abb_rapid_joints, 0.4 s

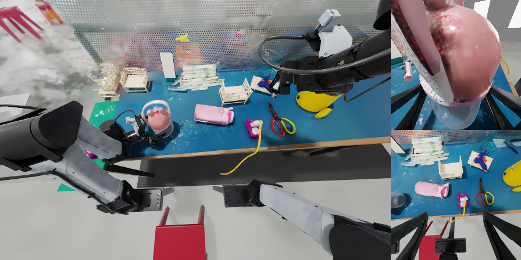R joints -12 77 99 -83 -6 -10, 280 -272 324, 49 0 -87, -1 -100 0, 98. L joints 18 116 20 70 77 26, 306 155 66, 49 -87 -10, -87 -49 1, 98. Camera 52 -4 554, 42 -3 -91, -4 -100 1
T_ROB_R: MoveAbsJ [-11.9,76.9,98.8,-82.9,-5.8,-10.2], vmax, fine, tool0;
T_ROB_R: g_MoveTo 98.2;
T_ROB_L: MoveAbsJ [17.8,116.5,19.8,69.8,76.9,25.8], vmax, fine, tool0;
T_ROB_L: g_MoveTo 97.5;

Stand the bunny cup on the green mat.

T_ROB_L: MoveAbsJ [17.7,116.5,19.9,69.7,76.1,25.8], vmax, fine, tool0;
T_ROB_L: g_MoveTo 98.0;
